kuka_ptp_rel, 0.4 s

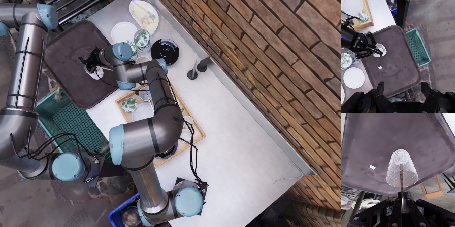R joints 120 -54 90 -152 -49 -52, 488 379 137, -6 73 -68, -100 -4 3, 7. L joints 104 -81 82 -91 -90 -17, 509 522 316, 0 0 -100, -51 86 0, 87. Camera 94 -153 1291, 22 6 -97, 26 -96 0

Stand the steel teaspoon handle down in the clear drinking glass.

R: PTP_REL {A1 -0.29, A2 1.24, A3 0.86, A4 -1.81, A5 0.16, A6 -0.36}
R: GRIP(2.1)
L: GRIP(87.6)
